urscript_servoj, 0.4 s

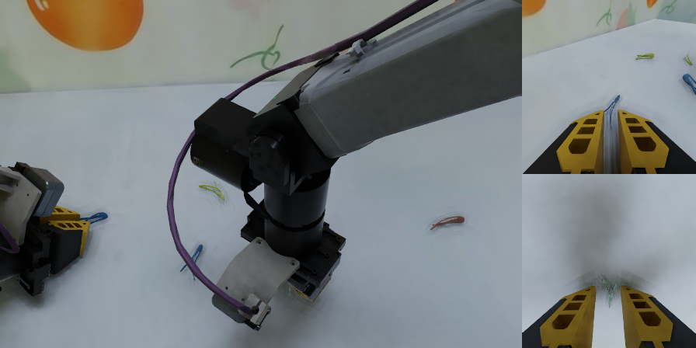R joints 51 99 53 -45 0 -88, 172 -19 18, -1 -1 -100, 66 76 -1, 28. L joints 35 103 19 16 64 65, 266 235 15, 65 -64 -41, -70 -72 1, 13. Camera -113 36 530, 65 -5 -76, -7 -100 0
servoj([0.8900, 1.7249, 0.9246, -0.7783, -0.0013, -1.5363]) # right
rq_move(179) # right
servoj([0.6065, 1.7921, 0.3341, 0.2806, 1.1131, 1.1277]) # left
rq_move(220) # left

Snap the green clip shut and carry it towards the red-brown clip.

servoj([0.8845, 1.7353, 0.9293, -0.7744, -0.0075, -1.5139]) # right
rq_move(206) # right
servoj([0.6013, 1.7950, 0.3456, 0.2644, 1.1052, 1.1226]) # left
rq_move(224) # left
